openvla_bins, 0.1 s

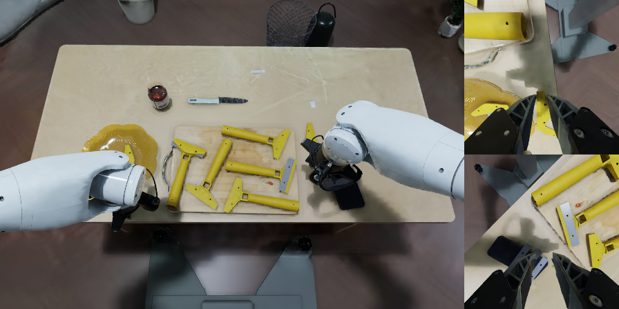R 228 39 810, -1 34 94, -77 -60 20, 26. L -263 132 809, -18 34 92, -19 91 -37, 17. Camera 851, 2 -38 -93

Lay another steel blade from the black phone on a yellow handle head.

137 130 130 128 134 137 85 128 128 128 128 128 128 42
